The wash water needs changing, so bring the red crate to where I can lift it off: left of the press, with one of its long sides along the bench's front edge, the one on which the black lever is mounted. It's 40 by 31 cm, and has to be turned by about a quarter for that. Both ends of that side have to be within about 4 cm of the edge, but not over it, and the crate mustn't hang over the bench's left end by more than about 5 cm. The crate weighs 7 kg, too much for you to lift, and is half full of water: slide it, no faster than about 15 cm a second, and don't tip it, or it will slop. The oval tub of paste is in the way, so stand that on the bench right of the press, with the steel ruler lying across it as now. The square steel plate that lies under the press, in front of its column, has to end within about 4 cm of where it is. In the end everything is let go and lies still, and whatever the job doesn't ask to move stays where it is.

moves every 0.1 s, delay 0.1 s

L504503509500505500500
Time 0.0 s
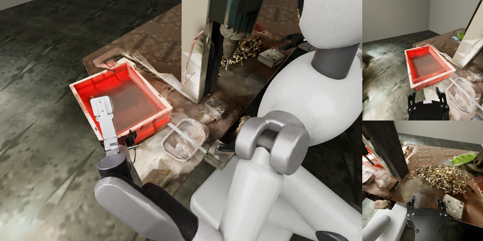C554 R626641465426556537544499590070e702618368 L452641339475559577595501531070e524642255

L507506517500510500500
L513510530500518501493
L517513540500523501493e474475494
L519515545499525501490e465465494
L519519543497526501493
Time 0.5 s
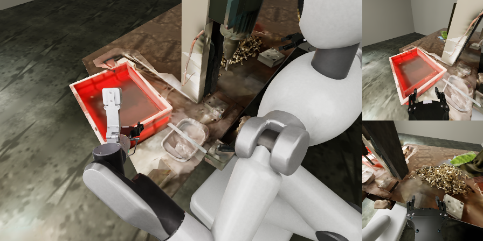C554 R626641465426556537544499590070e702618368 L460646356501558581600502497062e515635256

L521517541496526501491
L521515538495525502494
L522513533495524503492e457456520
L522511530494523504494e464476530
L520511526492522506492
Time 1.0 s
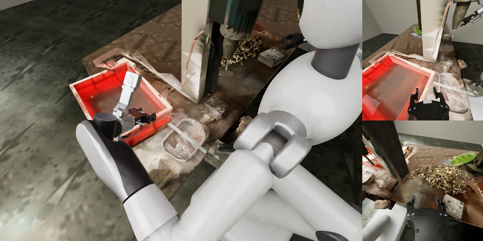C554 R626641465426556537544499590070e702618368 L472654373532564570590502457051e496621263

L524505529495522506495
L526505528496520506493
L525507524494519506495
L518505518495515506495e481475527
L512502514497511505500
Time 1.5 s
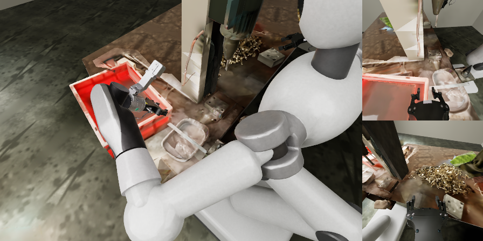C554 R626641465426556537544499590070e702618368 L486661385547576545566503425041e485617281

L505501508499506503500
L502500503
hold
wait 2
L500507500
L500513500
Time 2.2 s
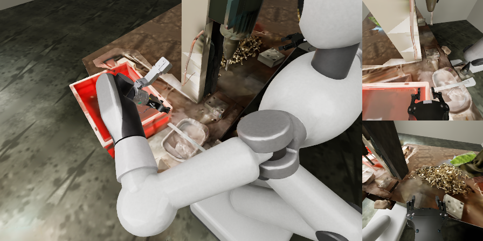C554 R626641465426556537544499590070e702618368 L488661387547578542562504422039e483614286

L500520500
L500523501e499496501
L504519502499500499495e498494502
L504511501499500500495
L507504505500499500492
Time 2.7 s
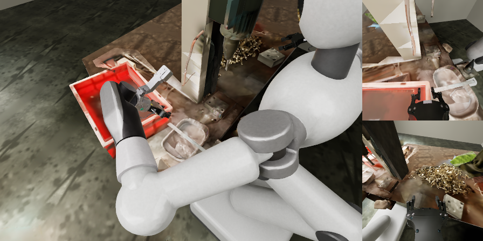C554 R626641465426556537544499590070e702618368 L488670388548578541562503422036e482614286

L510502507500499500494
L507501510
L503500512500498500500e496494509
L503498516e496493510
L502497518501498501500
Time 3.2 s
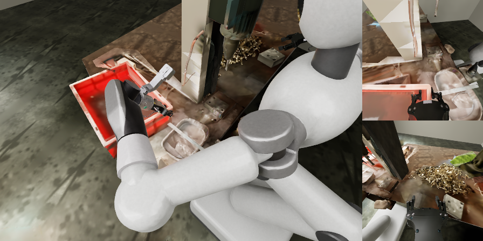C554 R626641465426556537544499590070e702618368 L491671391547578541564502423031e482613289

L501496520501497500500
L500495521502497500500
L499495523503497501500
L499495524503496501500
L498494525502495501500e497495514
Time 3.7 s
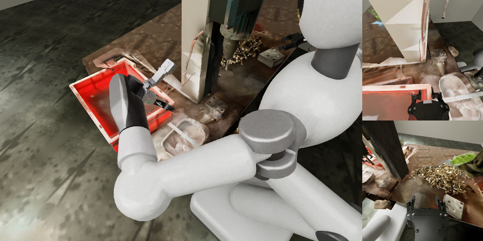C554 R626641465426556537544499590070e702618368 L492671399545578543568501426032e481614294

L497494525502495501500e497494514
L496494525502495502500
L495494526503494502500
L495494526503494502500
L494494526503494502500
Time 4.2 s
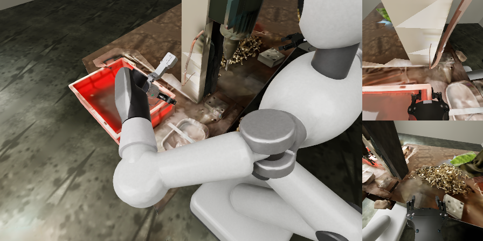C554 R626641465426556537544499590070e702618368 L493671408542578546573501432032e480614301

L493494525502494501500
L493494525502494501500
L492494526503494502500
L491494526503494502500
L491494525502494502500
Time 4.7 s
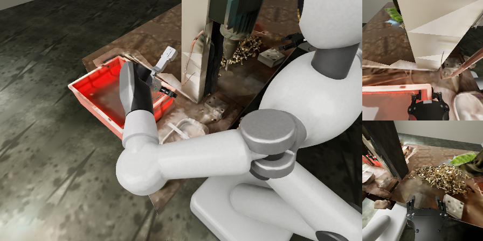C554 R626641465426556537544499590070e702618368 L493672417539578549578500437032e480615307

L490494524502494502500
L489494525503494502500
L489494525502494502500
L489494523502494502500
L489494520502494503500
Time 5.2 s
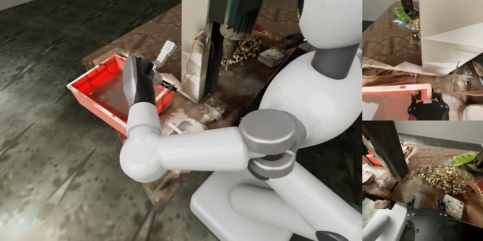C554 R626641465426556537544499590070e702618368 L493671426536578551582500442032e481616315

L500500500500500500500
L500500500500500500500
L496502499
L500500503
hold
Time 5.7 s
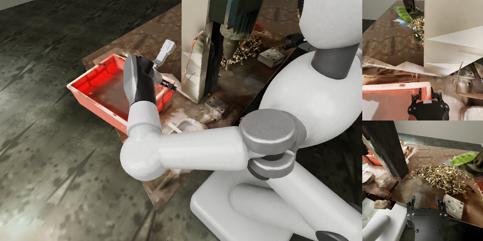C554 R626641465426556537544499590070e702618368 L492672427534579551583500444030e481616315

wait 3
R495506495500495501500 L500494497500500500506
R489512489501491502500 L501488493501500500506
R482523481500484503495 L500481490502501499507
R476530474500479504495 L498479490502502499500
R472535471499476504492e501505523 L499479485503502499500
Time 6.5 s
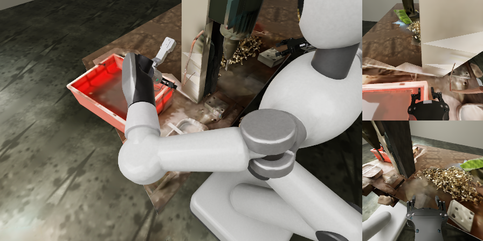C554 R618649458417552520522498597066e702619372 L492665424536577552582500443038e481615310

R470536469499474504495 L502481479505503499500
R468535468499474505493 L506491467506503498500
R467535467498474505495 L511500458507503498500
R465532462498476505492e498493548 L512506452507503498500
R463528458498478506495e495490550 L514508451508503498500
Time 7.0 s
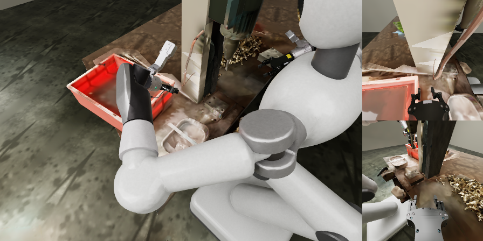C554 R603666442412545483480499598057e702621388 L496660410541570558579504439038e481613294

R464524453496481505493 L514511451507502498500e518497445
R463519453497484505495 L514512451506502498500e520492449
R462512451498487505493 L514513453505502499500
R461507449497490505495 L514513453504502500500
R461504448498490505493 L514513455504503500500
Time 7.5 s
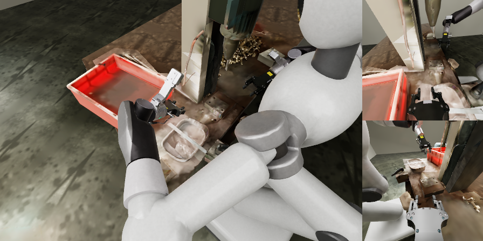C554 R581676416417534455452500588046e696622408 L503664385546559566576512436038e490607267

R460503449499490504495 L513515456503503500500
R458500452503489503494 L513516457502502501500
R455497454506488502500 L513516458502502502500
R451493456509487501500 L513516459502502502500
R450492456512486501500 L513516461501501502500
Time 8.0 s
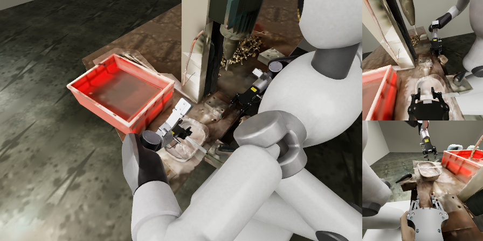C554 R560680391429538441435495576039e682636417 L509670364548556568572520434038e498593255

R450490457514486502495 L513516462501501502500
R451490457514487502495 L513515462501502502500
R458492458513492503500 L512514464501502502500
R466494458512497504500 L511513467501502502500
R478496465508499503500 L509511473500501501496e502485502
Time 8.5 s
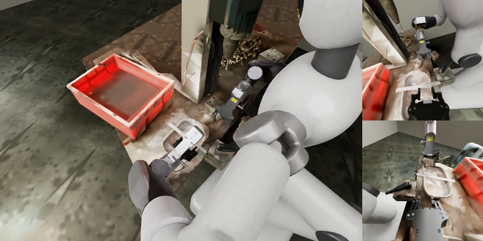C554 R538680370438554443424478561035e659655419 L515677346547555569568526432038e502583252

R485496472505499503500 L507509478500500501500e500488503
R492499486503500501500 L505506487
R497498494 L502502495
R499499500
L501500498
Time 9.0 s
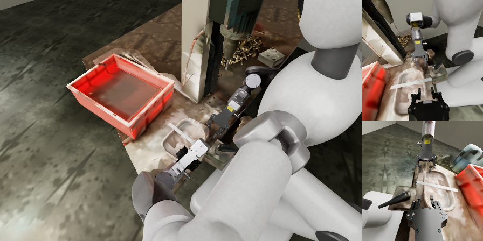C554 R534680364437556445424473560035e651659417 L516679341547555569568527432035e503580252

L501500498
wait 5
R497504497 L502506503
R494509496 L503512506
R492515495499499501500 L503515509
R490517494 L503516510
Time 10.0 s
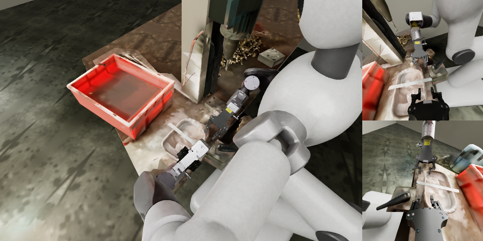C554 R532683362437555445424473559035e650660415 L517683343547556569568527432035e501584253

R490517493500500499495 L504516510500499499495
R490514492500500499495 L505515510500499499495
R491510493500500500492 L506512509500500500492
R492508493500500500494 L506509509500500500494
R495504496 L503505505
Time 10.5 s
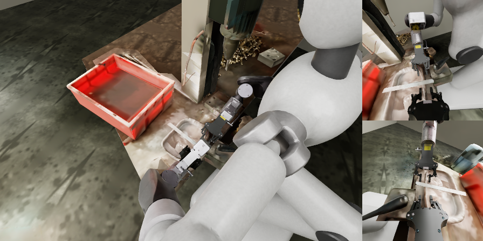C554 R528690358438556445424473559026e646663413 L520689348546555569569527433027e498590254

R498501499 L501502502
R499501501500500500475 L499502500500500500474
R499501501500500500475 L499502500500500500474
R499500501500500500486 L500501500500500500486
R499499501500500501495 L501501500500500500495
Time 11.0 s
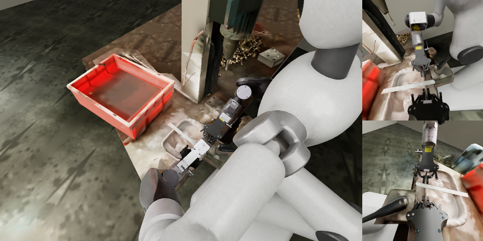C554 R528690358438556444423474558006e645663412 L520690348546555570569527433006e498592254

R499499501500500501495 L501501500500500500495
R499499501500501500495 L501501499499500500495
hold
hold
hold
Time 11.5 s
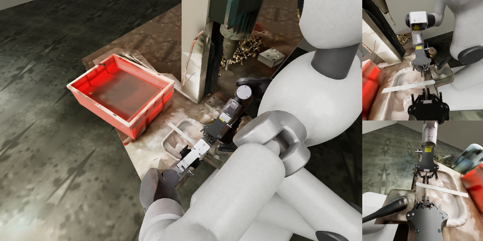C554 R528690358438556444423474559006e645663412 L519690348546555570569527433006e498591254

hold
R499493501 L501493499
R499485501 L501486499
R498477502 L500478500
R498472503 L499473502
R498475503 L499476501
